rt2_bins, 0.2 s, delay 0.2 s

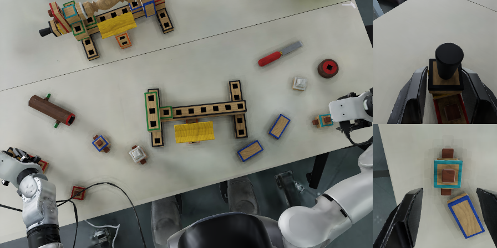R 207 -376 58, 2 27 -96, 100 -6 1, 51. L 298 454 46, 64 57 -51, 66 -75 -1, 31. Camera 146 32 834, 16 -4 -99, -22 -98 0

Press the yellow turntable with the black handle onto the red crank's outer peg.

0 128 128 128 128 128 128 96 128 128 127 128 128 128 255
